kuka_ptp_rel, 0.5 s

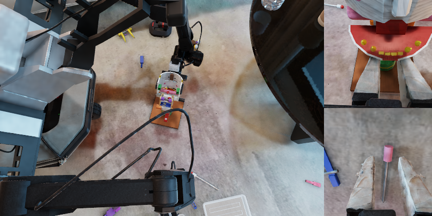R joints 4 129 -58 -39 -19 72, 299 -352 47, 11 -28 -96, -95 -32 -1, 27. L joints -12 150 -128 29 -65 104, 332 73 115, -21 -93 -29, -97 22 0, 24. Camera 298 -308 987, 0 33 -94, 100 0 0

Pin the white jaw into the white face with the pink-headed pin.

R: PTP_REL {A1 -1.00, A2 4.71, A3 -5.90, A4 1.03, A5 0.70, A6 -0.57}
R: GRIP(27.3)
L: GRIP(0.0)
